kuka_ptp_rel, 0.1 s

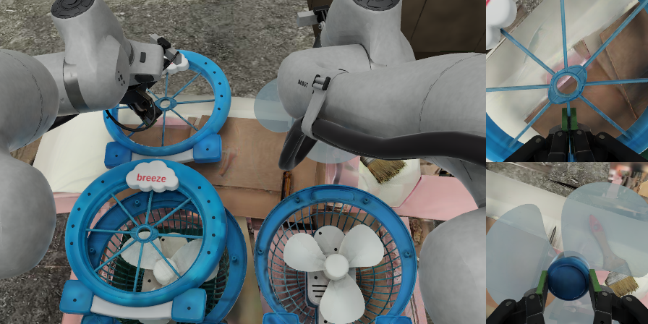R joints 16 24 -4 -109 5 146 -4, 676 -137 176, 23 6 -97, 26 -97 0, 51. L joints 3 38 -8 -98 -7 141 48, 691 203 88, 8 -17 -98, -70 -71 7, 5. Camera 71 8 971, 51 0 -86, 0 -100 0

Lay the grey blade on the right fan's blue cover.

R: GRIP(12.0)
L: GRIP(0.0)
